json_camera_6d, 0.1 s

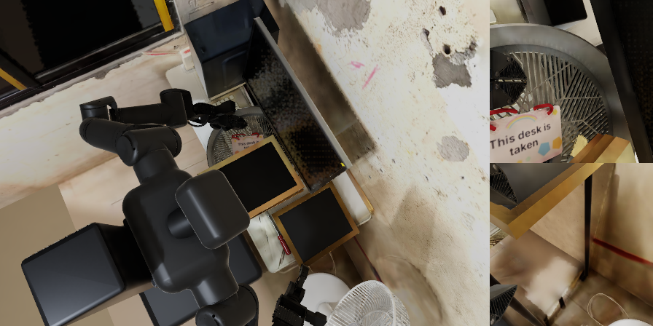R 207 426 1415, 29 -37 89, -37 81 45, 95. L -6 -155 1494, 71 13 69, 4 97 -22, 4. Camera 1475, 0 -22 -98
{"right": {"position": [0.207, 0.426, 1.415], "rotation": [0.883, 0.460, -0.094, -0.373, 0.809, 0.455], "gripper": 0.095}, "left": {"position": [-0.006, -0.155, 1.494], "rotation": [0.703, -0.185, -0.687, 0.039, 0.974, -0.222], "gripper": 0.004}}

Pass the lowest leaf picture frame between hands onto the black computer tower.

{"right": {"position": [0.210, 0.425, 1.412], "rotation": [0.884, 0.459, -0.093, -0.327, 0.749, 0.577], "gripper": 0.080}, "left": {"position": [-0.006, -0.155, 1.494], "rotation": [0.703, -0.184, -0.687, 0.039, 0.974, -0.222], "gripper": 0.003}}
